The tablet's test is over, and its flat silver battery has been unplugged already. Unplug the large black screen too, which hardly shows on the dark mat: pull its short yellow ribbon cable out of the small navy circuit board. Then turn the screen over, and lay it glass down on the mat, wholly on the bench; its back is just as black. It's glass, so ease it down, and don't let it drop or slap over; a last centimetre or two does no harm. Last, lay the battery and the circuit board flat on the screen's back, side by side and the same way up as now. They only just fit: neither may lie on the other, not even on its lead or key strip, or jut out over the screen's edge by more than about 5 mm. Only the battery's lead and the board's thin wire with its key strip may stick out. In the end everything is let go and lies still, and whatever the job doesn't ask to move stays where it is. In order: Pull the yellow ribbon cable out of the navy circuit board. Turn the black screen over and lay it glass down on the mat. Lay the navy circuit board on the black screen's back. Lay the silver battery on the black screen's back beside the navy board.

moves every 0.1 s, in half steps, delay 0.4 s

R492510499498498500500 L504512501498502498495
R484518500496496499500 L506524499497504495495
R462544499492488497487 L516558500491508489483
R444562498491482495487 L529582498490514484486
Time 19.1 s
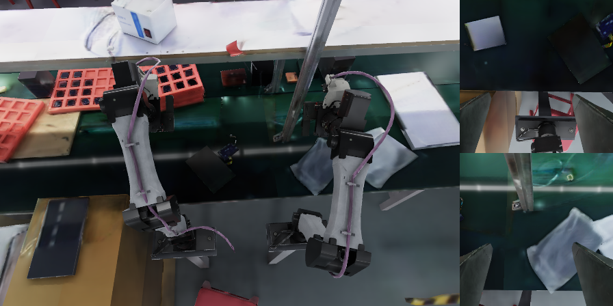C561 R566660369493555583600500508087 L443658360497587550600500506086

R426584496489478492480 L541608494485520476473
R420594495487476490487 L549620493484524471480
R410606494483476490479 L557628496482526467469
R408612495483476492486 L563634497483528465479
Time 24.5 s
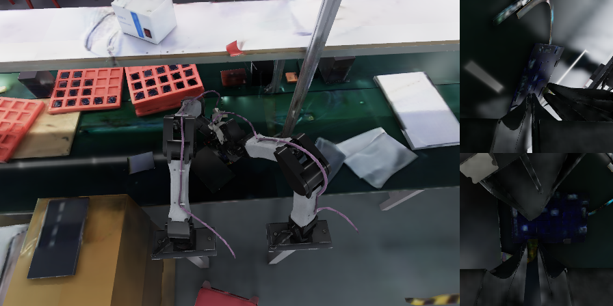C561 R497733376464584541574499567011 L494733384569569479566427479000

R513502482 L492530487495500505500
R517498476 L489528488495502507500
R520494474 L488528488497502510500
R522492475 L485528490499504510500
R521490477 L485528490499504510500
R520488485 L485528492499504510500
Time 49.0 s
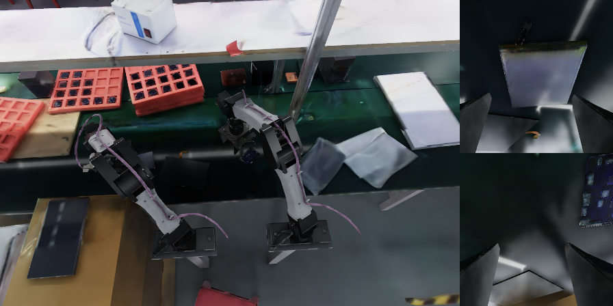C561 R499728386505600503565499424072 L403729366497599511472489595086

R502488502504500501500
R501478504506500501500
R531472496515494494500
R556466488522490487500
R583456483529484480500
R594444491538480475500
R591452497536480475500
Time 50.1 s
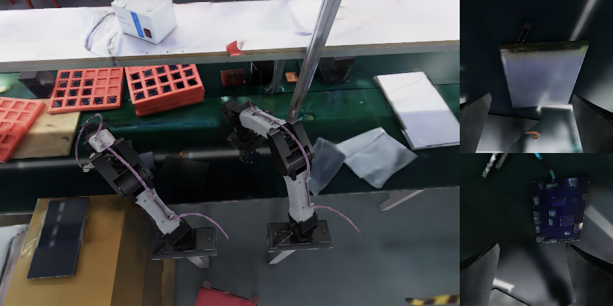C561 R514728378519597515571497430072 L403729366497599511472489595086

R510476516510500501500
R508474517510500503500
R506474517510500503500
R506474517510502503500
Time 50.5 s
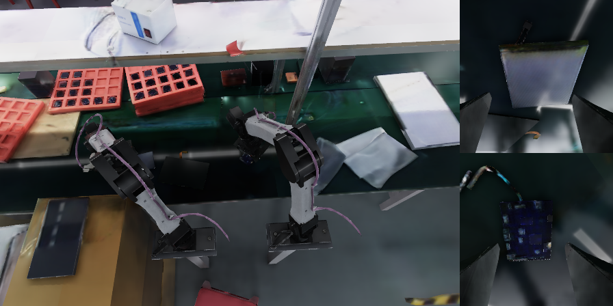C561 R520731377526594522575494434072 L403729366497599511472489595086

R506474517510502503500
R504474515510502503500
R501478510508500503500
R499488504
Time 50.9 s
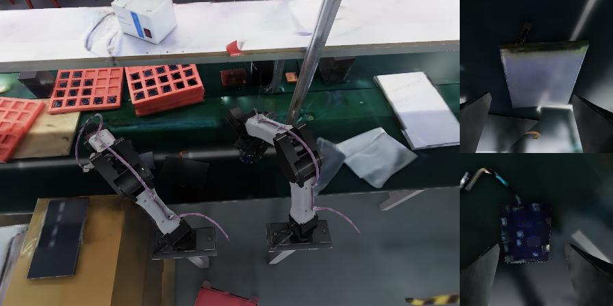C561 R521730377526594522575494434072 L403729366497599511472489595086

hold
hold
hold
R500510502 L504506503
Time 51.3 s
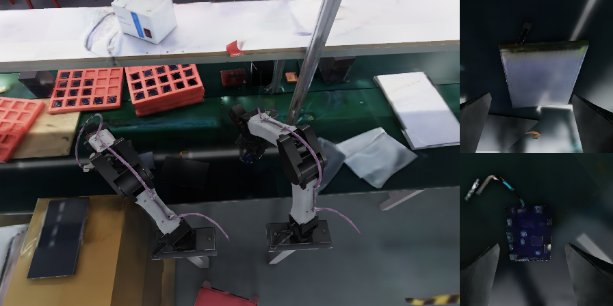C561 R521727379525593526575498434072 L403729366497599511472489595086

R501518504 L509512507
R504526503 L509520507
R506534497 L507524505
R505538495494498499500 L504524501
R503542490492498497500 L502524500
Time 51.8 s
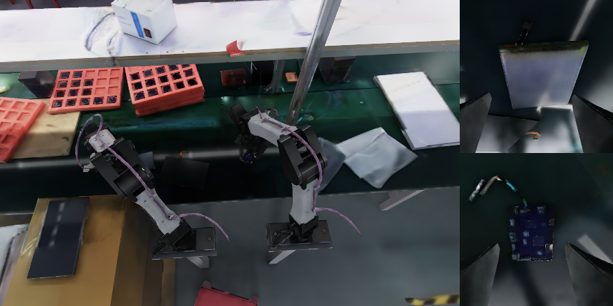C561 R521727380524593527575500434072 L403730367497599511473489595086

R504540488490498497500 L499514504
R504540488490500497500 L499508506
R502536488490500497500 L499508508
R502534488490500497500 L496508512
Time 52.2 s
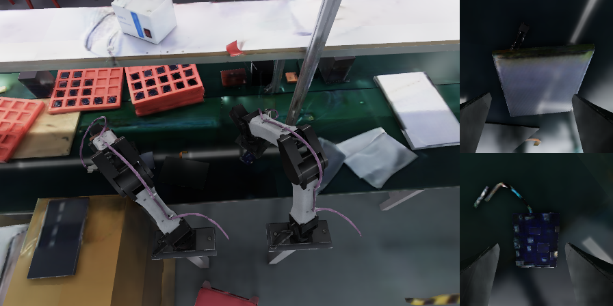C561 R521729381523593529575502434072 L404734367497599511473489596086

R502530488490500497500 L495508520
R502530488490500497500 L492506527
R502530488490500497489 L489506533
R502530488490500497489 L489506535
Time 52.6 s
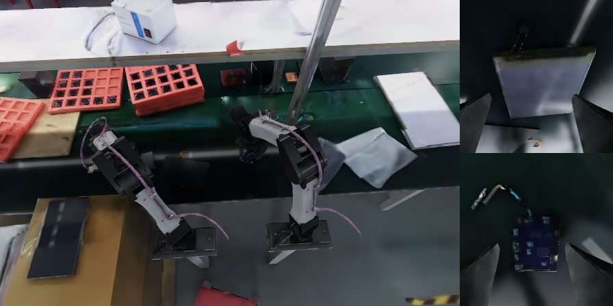C561 R521730381523593529575502434072 L404734367497599511473489596086

R501524490492500497479 L489506535
R499512492496500499485 L489506533500496500500
R499508494496500499487 L490508527494496497500
R501506494496500499490 L489512523488496496500
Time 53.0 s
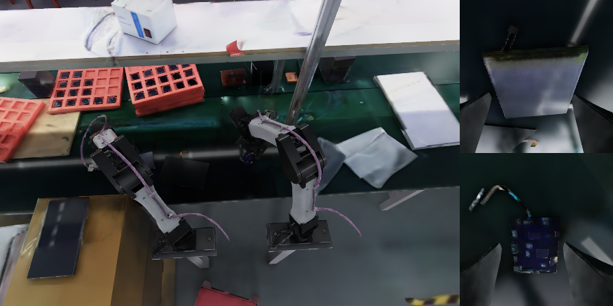C561 R522733381524593527575500434061 L404734370498599510473490596087

R498496498500500502490 L489512521484498498500
R496484499503500505491 L489512523484498500500
R492466503507500507490 L489510521490498501500
R489450507513500510490 L489508521495496503500
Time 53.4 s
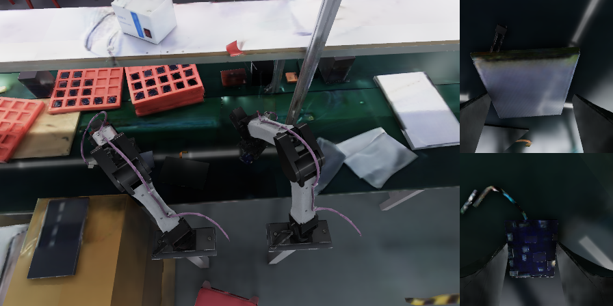C561 R522733381524593527575500434052 L403734372500600506473494596087

R466436499513498510490 L493508509495496503500
R444422494513498510490 L493508507
R413424488513492510490 L493508505
R384426494517484510490 L491508505
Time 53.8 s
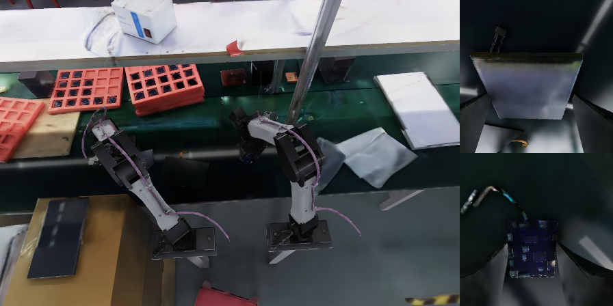C561 R522732380524593527575500434052 L403735374502600500473501596087

R372440490515476510490 L494508503496498501484
R373458484509472505490 L494508501498500502484
R378476477504468503490 L494504497498500502490
R381482473504466501490 L495500495499500504490
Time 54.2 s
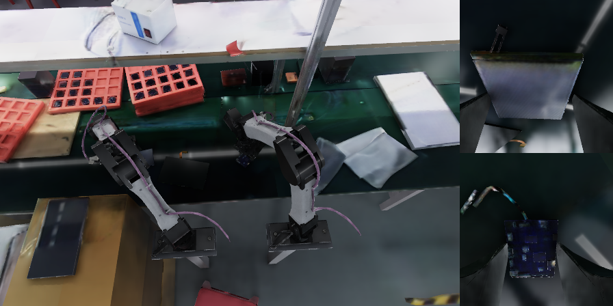C561 R510726375521593529580501441052 L403735375502600499472501596084

R381480473504464503490 L492482499501500506490
R377476473504462503490 L492464503505500507490
R379478471502462502490 L492446503503500506490
R379480469502460502490 L491428505501500504490
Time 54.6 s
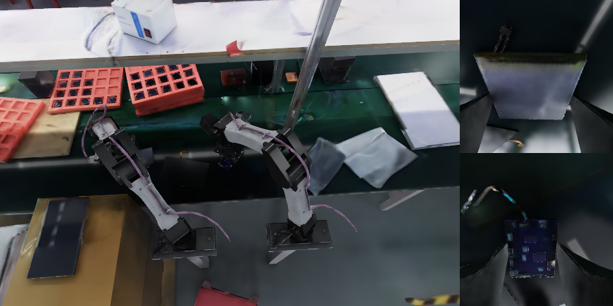C561 R492725370516594531590499456052 L402735376502600499472501596082

R402492476501468504490 L488424511501500504490
R426504482501476504490 L488430514504500503490
R455508492501486504490 L493452509
R470506498501492504490 L495468505
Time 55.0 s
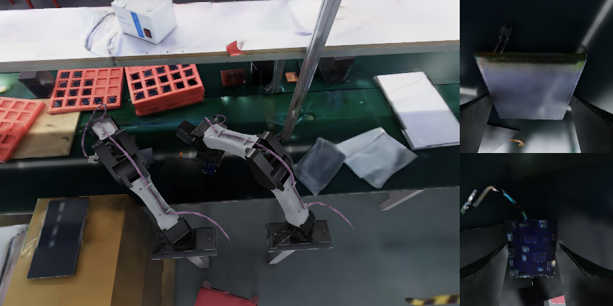C561 R476726365513594533596497472052 L403733375502600497472504596082

R471492502503494508490 L497476504506500503490
R474484500503494508490 L497474504506500503490
R476482499503494508490 L498474502506502501490
R478482499503496508490 L498472502506502501490
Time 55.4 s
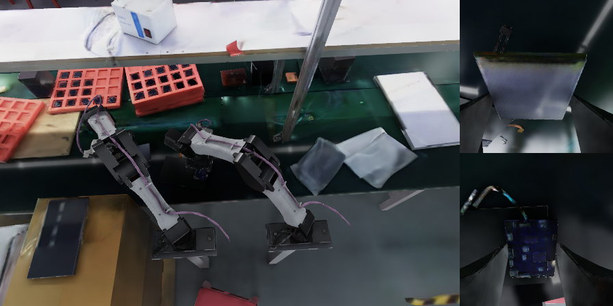C561 R471730362512594532598494480052 L402727376502600496471504596082

R478482499503496506490 L497474504506502501490
R480482497501496506490 L495476505508502503490
R480484497501496506490 L497478504508502503490
R482484499501496506490 L498480502506502501490
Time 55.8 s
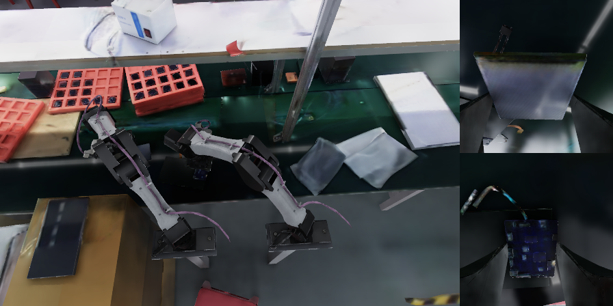C561 R470731363511594533598496481052 L402727376502600495471505596082

R488486500 L500480502
R494490503 L500486502
R496492501 L500490502
R498494502 L500494500
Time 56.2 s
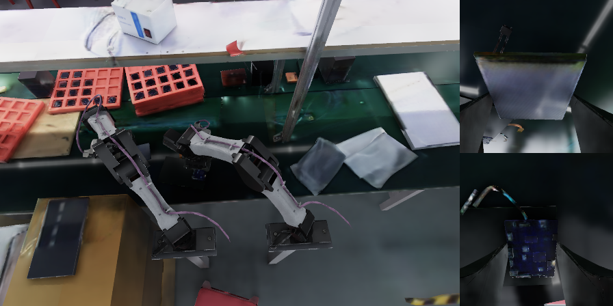C561 R468730362509594533598497482052 L401726376501600496472504596082

R498494502
R500496502
R500496500
hold
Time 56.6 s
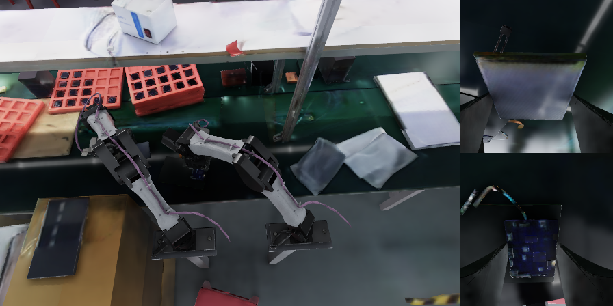C561 R467729362508594533598498483052 L401724377501600498472502596082

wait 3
R498500500502514500490
R496502497502526500490
R494506499502536500490
R494518499502542498490
R498532502501538496490
R504544503501530494490
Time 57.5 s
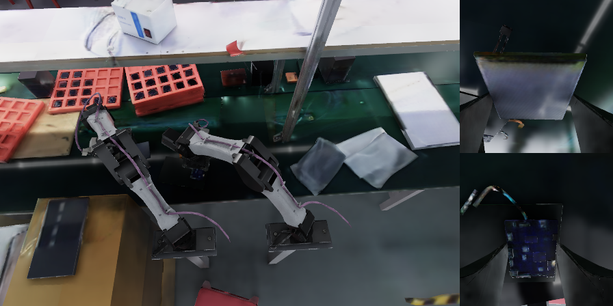C561 R467728362508594533598499480052 L402724377501600498473502596082

R508544503501522494490
R510540503501514492490
R512538502501510492490
R514540502499508490490
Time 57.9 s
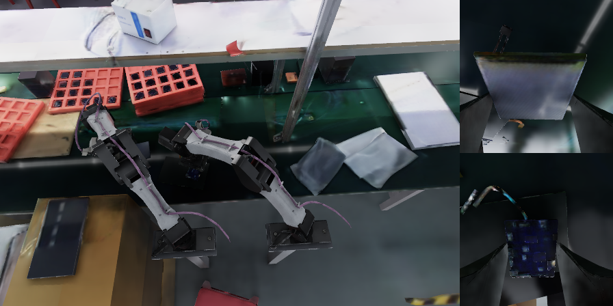C561 R465727362510594532594501465052 L402724377501600498473502596082

R514540502499506490490 L506500499500512500490
R516540500500506488490 L513498496500524500490
R516538500499504490509 L523496491500550500490
R516536500499504490500 L534492487500568500490
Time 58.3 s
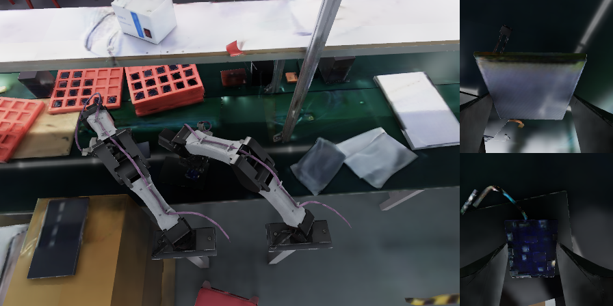C561 R464728362511594532592503461052 L402724377501600498473502596082

R516536500499504490514 L545492484500580500490
R516532498499504490514 L551496481498584500490
R512514500501504494508 L554504475496586499490
R506490501502502500500 L554510473494586497490
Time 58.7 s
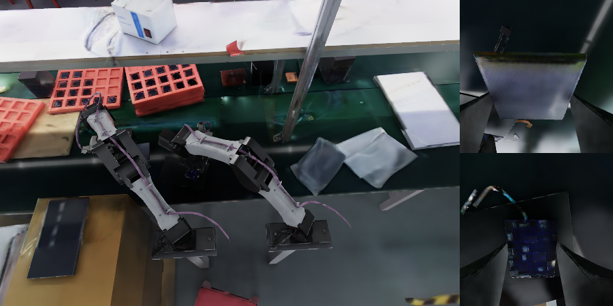C561 R464729362511594532592502461055 L403722376500600499494501600082

R498466502505502507500 L556512472494588497490
R495448503507500509500 L558514474496590499490
R516426502509500511500 L562514472498596500490
R536404503508500513500 L565516471496598499490
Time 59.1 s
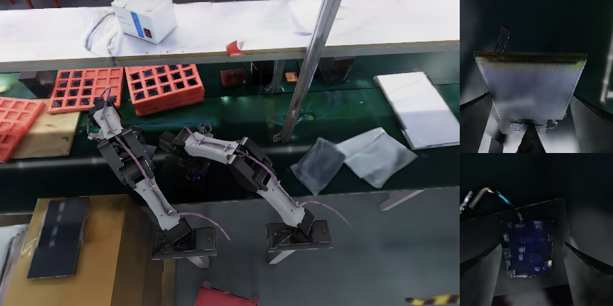C561 R465732362514594532591500459066 L410721374500600499529501596082

R579392501507500511500 L567518467496600499490
R613394502503498506500 L569520467496602499490
R632412506500498502500 L567520465496600499490
R632426506500496500500 L565520467496598499490
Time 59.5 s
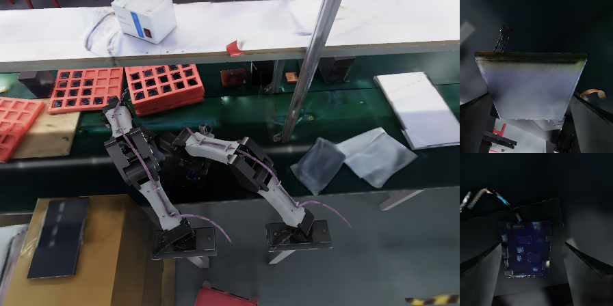C561 R469728360514594532591500459066 L421721370499600499573501568082

R609440499498494500500 L561522468496594499490
R589448496498492500500 L561526468496592499490
R563458499498494500500 L548534472496576499490
R547466496498494502500 L538540475496560499490
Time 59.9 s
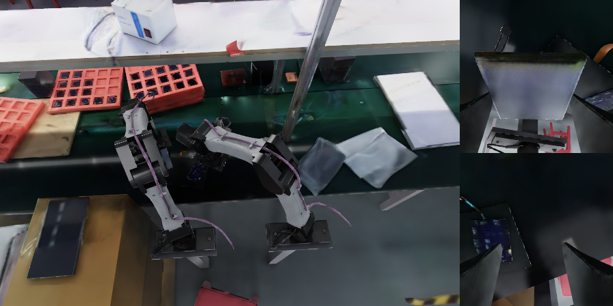C561 R488717360516593532590500457066 L430722367499600500595501531082

R529472498500494502500 L521542481494536499490
R519474497499496504500 L512542484494520499490
R512476498 L508534487494510499490
R512476498 L508528485492506499490
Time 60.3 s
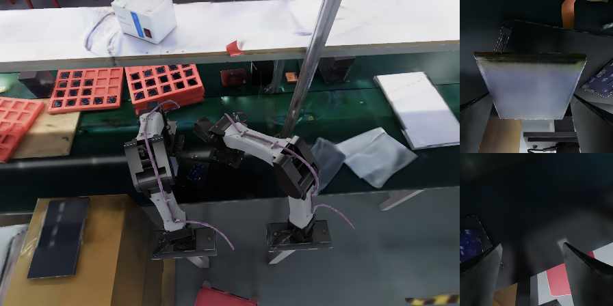C561 R498713361517593532591498458066 L438724364499600501600501491082

R512476498 L508524483492506499490
R512476498 L508524485492504499490
R508478499 L508524485492504499490
R502488498 L508524485492504499490
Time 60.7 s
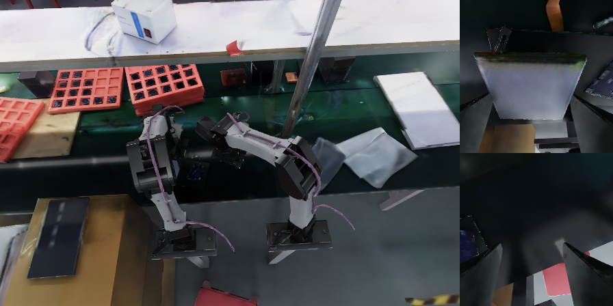C561 R499713360517593531591497459066 L439726364499600501599501484082

L508520487494504499490
L505516491
L503512494
L500508498
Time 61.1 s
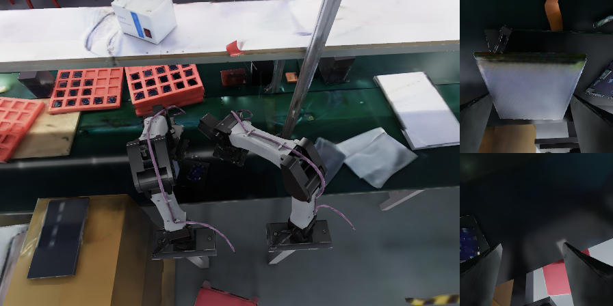C561 R500710361515593532591499459066 L439727363499600500599501483082

L500506498
L500504498
hold
hold
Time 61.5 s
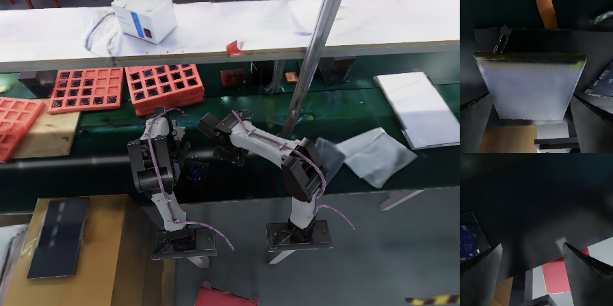C561 R500710360515594532591499460066 L440729362499600499598500482082

hold
L500506498498498500490
L503510496
L505516495
L505516495500496500490
L503514496
L502512498
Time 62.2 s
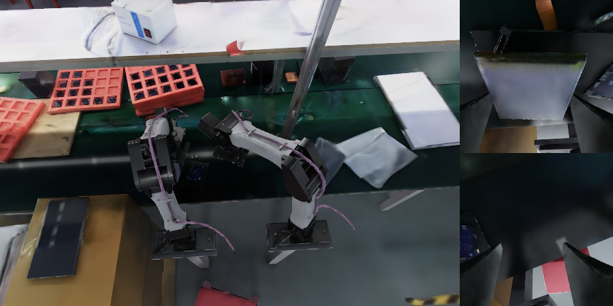C561 R500710360515594532591499460066 L440730362500600498598500482082

L502512498
L500512498
L500506498
hold
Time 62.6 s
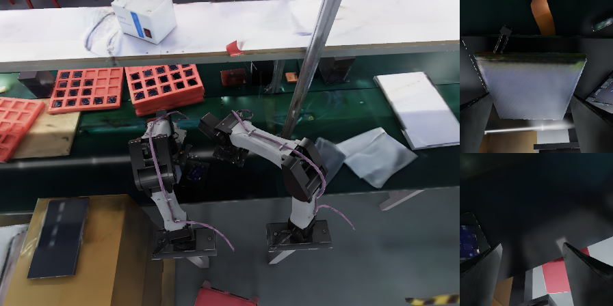C561 R500710360515594532591499460066 L440733361500600499598500481082

hold
hold
L500500500500494502514
L502500500500494502506
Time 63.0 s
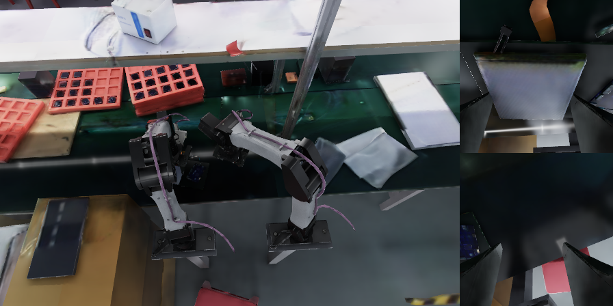C561 R500710360515594532591499460066 L440734361500600498598500482082

L501490504504496503505
L499480506506498501500
L496466512512498504500
L496452518520498505500
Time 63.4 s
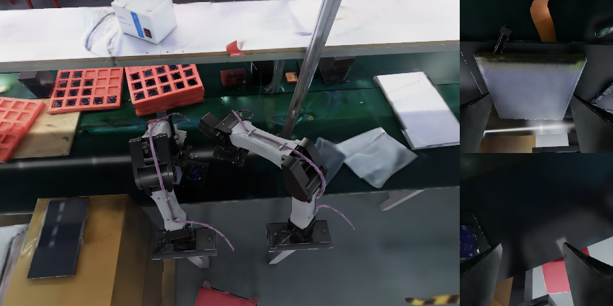C561 R500710360515594532591499460066 L441734361500600498599500484086

L491424523527500506500
L485404524533500507500
L450408509522500505500
L416418496506500503500
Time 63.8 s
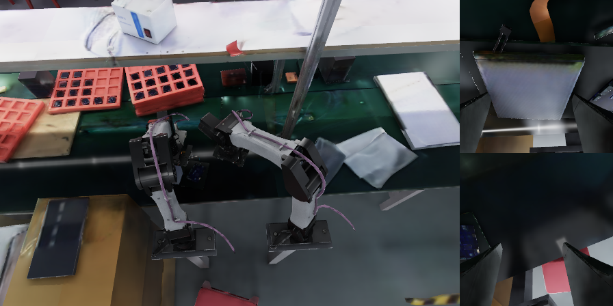C561 R500710360515594532591499460066 L441733362499600500599501484086

L386432492494502499500
L378442495492506499500
L394460495490510499500
L410468494490512497500
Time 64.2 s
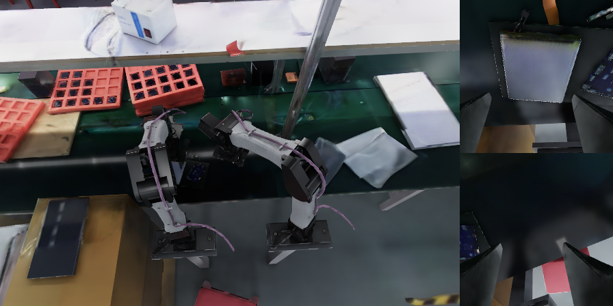C561 R500710360515594532591499460066 L436721361497600507599504487086

L434474499494510499500
L449478503498508502500
L469484502502508502500
L479486503504506503500
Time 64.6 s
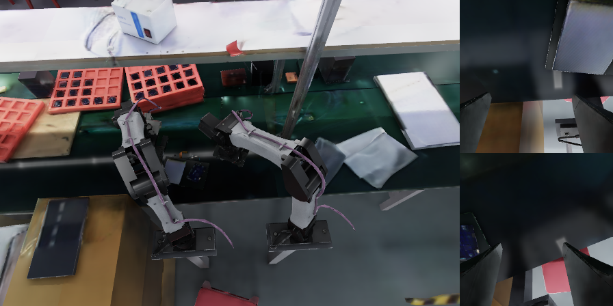C561 R500710360515594531591499460066 L419714359500600499599500488086

L483486504
L484486502
L484486502
L483486504
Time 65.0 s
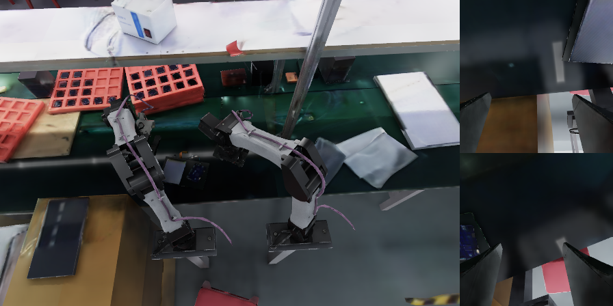C561 R500710360515594531591499460066 L415713359500600497599499485086

L488488502
L494494501
hold
hold
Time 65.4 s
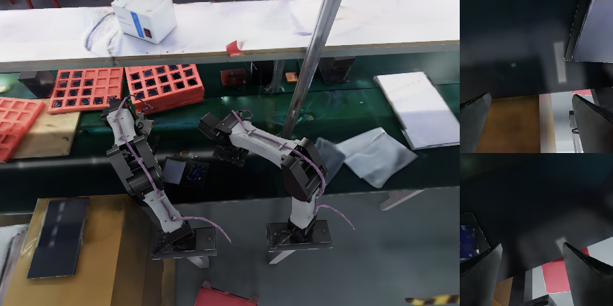C561 R500710360515594531591499460066 L413713359500600498599500485086

hold
hold
hold
hold
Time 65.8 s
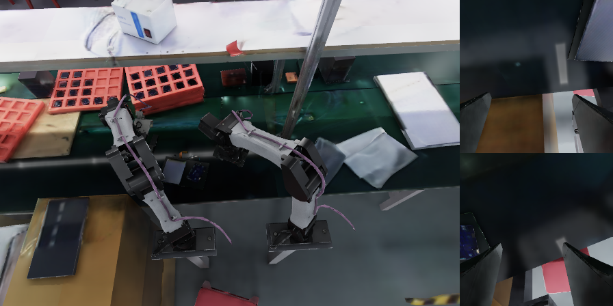C561 R500710360515594531591499460066 L413712359500600499599500484086

hold
hold
hold
hold
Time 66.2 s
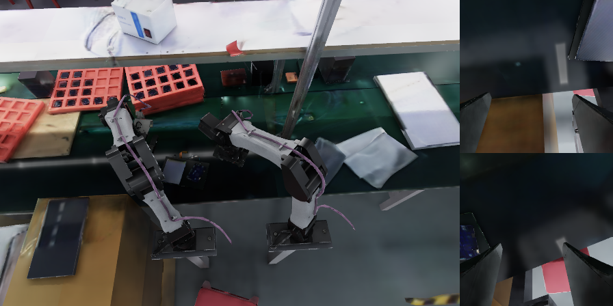C561 R500710360515594531591499460066 L413712359500600499599500484086

hold
hold
hold
hold
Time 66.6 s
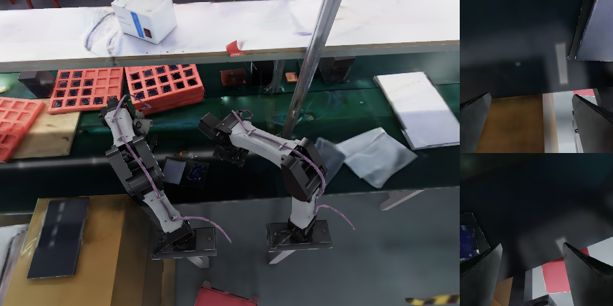C561 R500710360515594531591499460066 L413712359500600499599500484086

done
